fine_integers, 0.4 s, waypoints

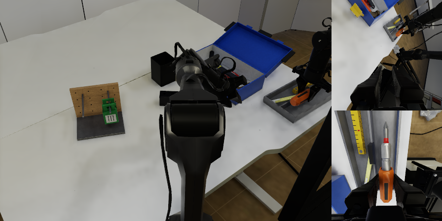R 210 -371 73, -1 -1 -100, -100 -1 1, 32. L 222 -10 211, -15 -66 -73, -55 -56 62, 23. Camera -230 524 803, 61 -41 -68, -56 -83 0
20958,-37127,7268,22221,-21999,68,3184,22237,-989,21150,22719,-7579,950,2276

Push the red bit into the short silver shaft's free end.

21070,-36961,2668,22191,-22103,152,0,22209,-1001,21129,22635,-7702,1054,2400
